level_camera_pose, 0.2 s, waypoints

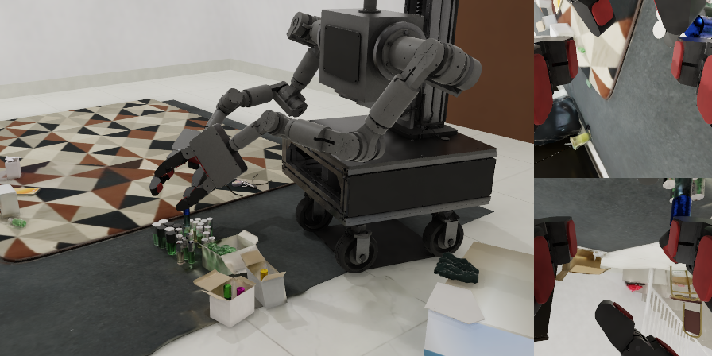R -330 755 1911, -36 48 -79, 93 10 -37, 106. L -318 716 1863, -72 61 33, 52 79 -33, 106. Camera 947, 0 34 94, 100 0 0
R417689728464548421593510463106 L420679716428561533552579467106

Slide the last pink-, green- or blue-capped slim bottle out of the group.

R417688727463548420592509463106 L420679715428560534552580469106
